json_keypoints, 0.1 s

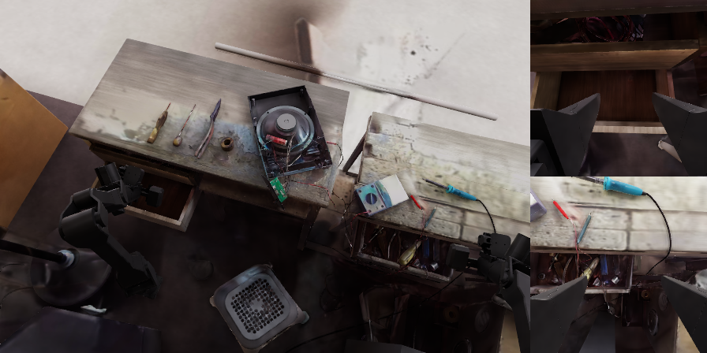R 348 -453 94, 50 1 -87, 8 -100 4, 86. L 291 574 -37, 56 7 -83, 4 -100 -6, 61. Camera -11 41 1062, 39 12 -91, 31 -95 0
{"right": {"points": [288.7, -454.1, 198.4, 343.8, -400.5, 92.2, 352.8, -506.0, 96.4]}, "left": {"points": [223.9, 565.9, 61.9, 292.5, 534.2, -39.6, 289.6, 614.6, -34.7]}}

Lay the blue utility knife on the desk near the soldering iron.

{"right": {"points": [290.0, -455.2, 192.1, 343.4, -402.0, 84.7, 352.9, -507.4, 89.5]}, "left": {"points": [223.8, 565.8, 61.9, 292.5, 534.0, -39.6, 289.6, 614.8, -34.6]}}
